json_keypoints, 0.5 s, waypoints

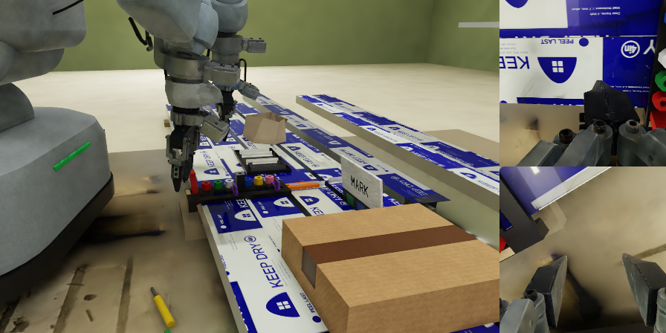R 249 -18 161, -13 7 -99, -20 -98 -4, 43. L 322 204 188, -4 11 -99, 25 -96 -12, 0. Camera 379 -722 448, 1 94 -34, 100 -1 0
{"right": {"points": [264.1, -26.3, 279.3, 255.3, 12.7, 161.8, 242.5, -49.2, 159.2]}, "left": {"points": [327.0, 190.8, 306.8, 324.3, 194.3, 186.5, 319.4, 213.5, 188.8]}}

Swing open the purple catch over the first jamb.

{"right": {"points": [269.7, -110.8, 268.7, 261.2, -61.4, 155.0, 231.5, -118.3, 150.7]}, "left": {"points": [349.2, 127.5, 297.2, 347.4, 128.0, 176.8, 342.4, 147.3, 178.6]}}
